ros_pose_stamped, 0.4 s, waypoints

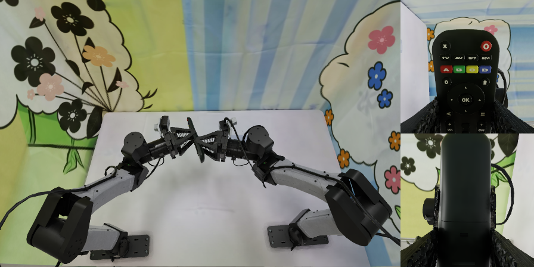R 263 12 247, 25 97 -3, 4 -4 -100, 47. L 294 34 247, 33 -94 2, -4 1 100, 47. Camera -91 15 898, 52 -1 -86, -6 -100 -3
right_pose: {position: {x: 0.2632, y: 0.0123, z: 0.2470}, orientation: {x: -0.713, y: 0.075, z: -0.103, w: 0.690}}
right_gripper: {position: 0.0470}
left_pose: {position: {x: 0.2938, y: 0.0340, z: 0.2475}, orientation: {x: 0.691, y: 0.106, z: 0.130, w: 0.703}}
left_gripper: {position: 0.0468}

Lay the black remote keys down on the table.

right_pose: {position: {x: 0.2628, y: 0.0118, z: 0.2462}, orientation: {x: -0.714, y: 0.076, z: -0.101, w: 0.688}}
right_gripper: {position: 0.0353}
left_pose: {position: {x: 0.2937, y: 0.0346, z: 0.2502}, orientation: {x: 0.690, y: 0.104, z: 0.132, w: 0.704}}
left_gripper: {position: 0.0795}
